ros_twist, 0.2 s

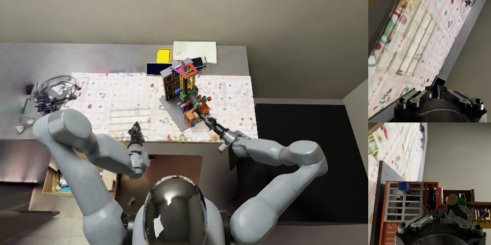R 569 -102 126, 69 72 0, 0 0 100, 3. L 493 208 170, 87 10 -48, 40 43 81, 12. Camera -1 -19 1221, 43 -1 -90, -2 -100 0

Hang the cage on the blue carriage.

right_twist: {linear: {x: 0.030, y: 0.014, z: 0.007}, angular: {x: 0.00, y: 0.00, z: 0.00}}
right_gripper: {position: 0.000}
left_twist: {linear: {x: 0.000, y: 0.000, z: 0.000}, angular: {x: 0.00, y: 0.00, z: 0.00}}
left_gripper: {position: 0.012}
